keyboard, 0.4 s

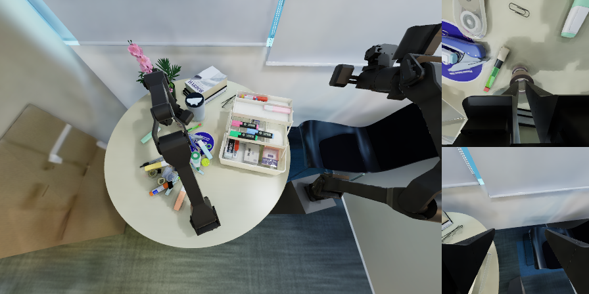R 454 366 433, 10 64 76, 99 2 -15, 86. L -203 593 426, 6 99 10, -86 0 51, 12. Camera 652, 1 91 42, 100 -1 0

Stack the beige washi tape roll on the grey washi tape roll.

L> f8 z10
